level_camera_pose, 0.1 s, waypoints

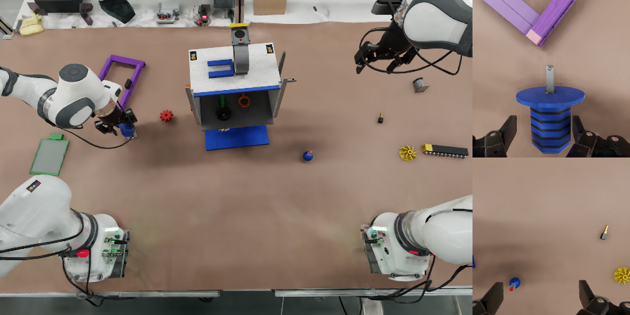R 410 602 498, 0 100 0, 100 0 1, 86. L -455 883 448, -1 100 0, 90 1 44, 66. Camera 935, -1 94 35, 100 1 0
R602650374500600500600500501086 L386721362499600500590501544066

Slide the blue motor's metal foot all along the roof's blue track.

R602651374500600500600500502086 L387722364500600500590500544066
